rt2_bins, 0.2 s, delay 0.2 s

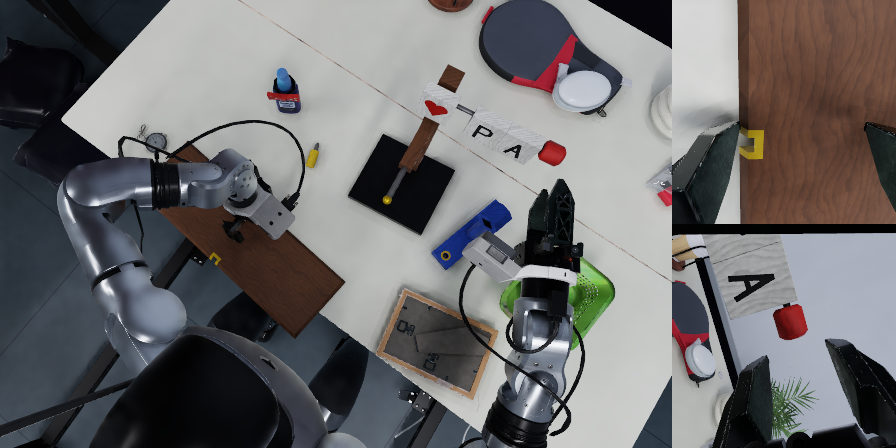R 412 -155 305, 89 45 0, 0 0 100, 38. L 200 183 20, -17 -16 -97, -98 2 17, 70. Camera 137 -44 833, 18 13 -98, 59 -81 0

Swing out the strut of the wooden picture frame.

0 127 128 126 126 130 129 132 128 128 128 128 128 128 37
